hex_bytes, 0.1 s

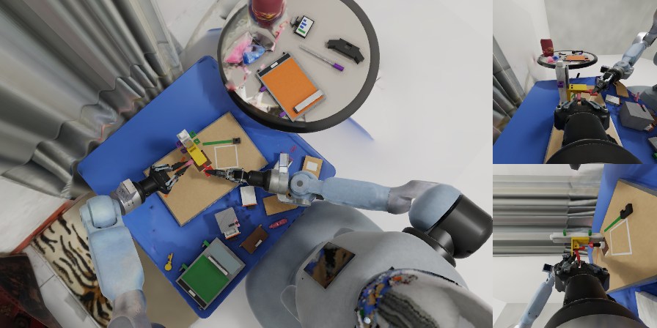R -112 1189 160, -99 1 14, 1 100 0, 7. L -177 1180 183, 70 50 52, 60 0 -80, 12. Camera 1304, 0 99 15, 100 0 0

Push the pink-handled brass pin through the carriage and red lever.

800800800800800800FFF80480781280980A7FBFFF
